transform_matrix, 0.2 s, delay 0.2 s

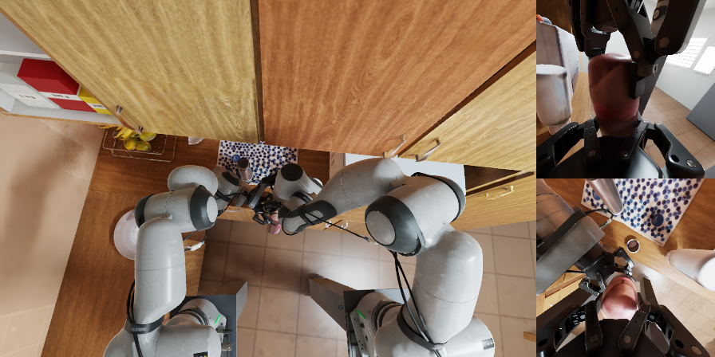R 390 12 255, -19 9 -98, 31 -94 -15, 70. L 370 11 181, -54 -79 -30, -84 50 21, 69. Camera 204 63 1457, 26 -1 -96, -3 -100 0
right matrix: 0.932 0.313 -0.186 0.390 0.333 -0.938 0.092 0.012 -0.145 -0.148 -0.978 0.255; gripper: 0.070
left matrix: 0.011 -0.842 -0.540 0.370 -0.366 0.499 -0.786 0.011 0.931 0.206 -0.302 0.181; gripper: 0.069

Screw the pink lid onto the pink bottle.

right matrix: 0.932 0.312 -0.185 0.392 0.332 -0.939 0.093 0.011 -0.145 -0.148 -0.978 0.266; gripper: 0.089
left matrix: 0.011 -0.842 -0.540 0.370 -0.366 0.499 -0.786 0.010 0.931 0.206 -0.302 0.181; gripper: 0.030
